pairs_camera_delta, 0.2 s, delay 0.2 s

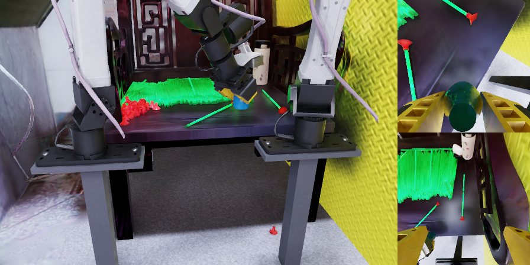R 254 -363 812, -5 60 80, 100 -3 8, 94. L 110 -91 800, 44 65 62, 63 27 -73, 41. Camera 638, 0 -92 -39

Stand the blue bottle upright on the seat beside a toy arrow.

R: position x=+0 y=+0 z=+0 rotation rx=+0.1 ry=+0.0 rz=+0.0 | L: position x=+11 y=+18 z=+56 rotation rx=+0.3 ry=+2.2 rz=+2.7 grip=-41
